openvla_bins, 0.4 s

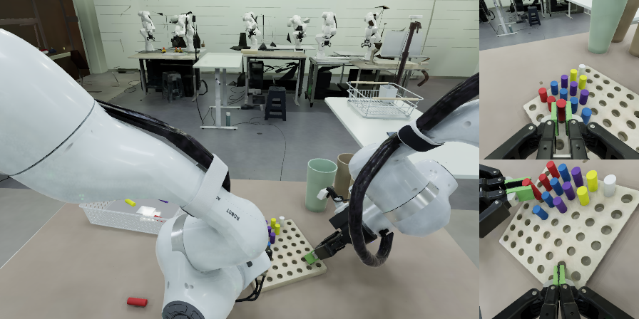R 175 243 676, -66 62 42, 52 -3 85, 0. L 35 201 699, 33 -8 94, 93 18 -31, 12. Camera 565, 1 -88 -48

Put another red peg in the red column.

128 128 128 128 128 128 1 128 135 132 128 129 127 1
